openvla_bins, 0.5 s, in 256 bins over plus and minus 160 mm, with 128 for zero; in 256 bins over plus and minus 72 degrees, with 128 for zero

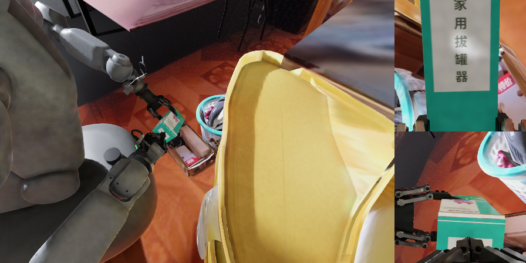R -127 5 762, 15 -39 91, 69 70 18, 0. L -114 -55 886, 64 65 40, -76 51 40, 59. Camera 918, 0 -62 -78

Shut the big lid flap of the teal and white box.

126 132 120 128 128 128 0 128 128 128 128 128 128 51
